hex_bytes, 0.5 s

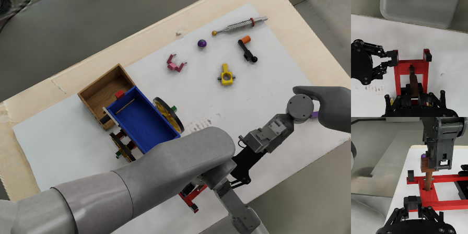R 106 948 141, -72 27 -64, -67 1 75, 14. L 47 885 138, 0 100 0, -73 0 -68, 12. Camera 1038, 0 95 31, 100 0 0

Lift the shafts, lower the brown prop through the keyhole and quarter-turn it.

800800800800800800FFF8037FF8B0800800800FFF
